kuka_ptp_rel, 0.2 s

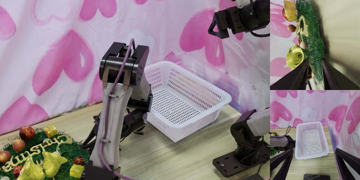R joints 23 44 89 -83 16 13, 155 -212 388, 79 4 -61, 5 -100 -1, 90. L joints -42 128 66 -75 -49 -55, 244 180 29, 14 88 -45, -7 -44 -89, 27. Camera -502 380 752, 75 -36 -56, -44 -90 0

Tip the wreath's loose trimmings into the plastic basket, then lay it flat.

R: PTP_REL {A1 -1.44, A2 -0.02, A3 0.03, A4 0.21, A5 -1.28, A6 -1.36}
L: PTP_REL {A1 0.13, A2 -0.03, A3 0.01, A4 0.06, A5 0.02, A6 0.38}
L: GRIP(26.3)
